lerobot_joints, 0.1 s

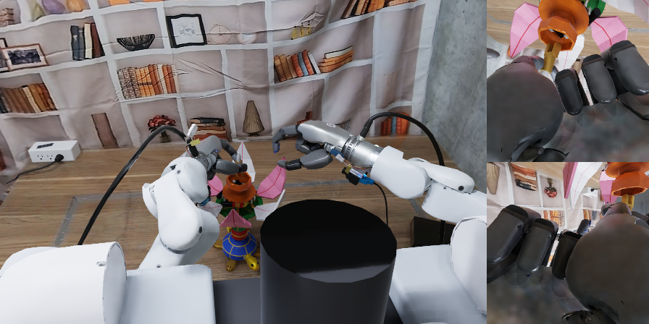R joints -55 -66 -18 -122 -8 8 0, 510 -79 294, 20 71 -68, -90 -14 -41, 23, tips -31 -155 226, -28 -185 226, -7 -148 128, 12 -151 122, 32 -151 116. L joints 50 18 37 -142 77 62 -52, 503 6 288, 29 -64 -71, 89 45 -5, 12, tips -37 157 226, -38 178 228, -12 147 136, 10 150 133, 29 151 125. Camera -204 71 813, 80 -8 -59, -10 -99 0
{"right_j1.pos": -54.6, "right_j2.pos": -66.2, "right_j3.pos": -17.7, "right_j4.pos": -122.1, "right_j5.pos": -8.0, "right_j6.pos": 7.6, "right_j7.pos": -0.5, "right_grip.pos": 24, "right_thumb_x.pos": -31.5, "right_thumb_y.pos": -155.3, "right_thumb_z.pos": 225.8, "right_index_x.pos": -27.8, "right_index_y.pos": -184.6, "right_index_z.pos": 226.1, "right_middle_x.pos": -6.5, "right_middle_y.pos": -147.9, "right_middle_z.pos": 127.6, "right_ring_x.pos": 12.4, "right_ring_y.pos": -150.9, "right_ring_z.pos": 121.8, "right_little_x.pos": 31.7, "right_little_y.pos": -150.8, "right_little_z.pos": 115.8, "left_j1.pos": 50.1, "left_j2.pos": 17.5, "left_j3.pos": 37.2, "left_j4.pos": -141.7, "left_j5.pos": 76.8, "left_j6.pos": 62.3, "left_j7.pos": -52.0, "left_grip.pos": 13, "left_thumb_x.pos": -36.8, "left_thumb_y.pos": 157.2, "left_thumb_z.pos": 226.3, "left_index_x.pos": -38.5, "left_index_y.pos": 178.0, "left_index_z.pos": 228.0, "left_middle_x.pos": -12.4, "left_middle_y.pos": 146.9, "left_middle_z.pos": 136.0, "left_ring_x.pos": 10.1, "left_ring_y.pos": 149.5, "left_ring_z.pos": 132.6, "left_little_x.pos": 28.7, "left_little_y.pos": 151.4, "left_little_z.pos": 125.1}

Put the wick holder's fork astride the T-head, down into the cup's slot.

{"right_j1.pos": -54.6, "right_j2.pos": -66.2, "right_j3.pos": -17.7, "right_j4.pos": -122.1, "right_j5.pos": -8.0, "right_j6.pos": 7.6, "right_j7.pos": -0.5, "right_grip.pos": 25, "right_thumb_x.pos": -31.3, "right_thumb_y.pos": -155.9, "right_thumb_z.pos": 225.5, "right_index_x.pos": -27.7, "right_index_y.pos": -184.3, "right_index_z.pos": 226.1, "right_middle_x.pos": -6.5, "right_middle_y.pos": -147.9, "right_middle_z.pos": 127.6, "right_ring_x.pos": 12.4, "right_ring_y.pos": -150.9, "right_ring_z.pos": 121.7, "right_little_x.pos": 31.7, "right_little_y.pos": -150.8, "right_little_z.pos": 115.8, "left_j1.pos": 50.9, "left_j2.pos": 16.9, "left_j3.pos": 36.8, "left_j4.pos": -141.6, "left_j5.pos": 76.9, "left_j6.pos": 61.3, "left_j7.pos": -51.6, "left_grip.pos": 0, "left_thumb_x.pos": -37.2, "left_thumb_y.pos": 156.8, "left_thumb_z.pos": 226.8, "left_index_x.pos": -38.4, "left_index_y.pos": 177.8, "left_index_z.pos": 227.9, "left_middle_x.pos": -12.4, "left_middle_y.pos": 146.9, "left_middle_z.pos": 136.0, "left_ring_x.pos": 10.2, "left_ring_y.pos": 149.5, "left_ring_z.pos": 132.7, "left_little_x.pos": 28.7, "left_little_y.pos": 151.4, "left_little_z.pos": 125.1}
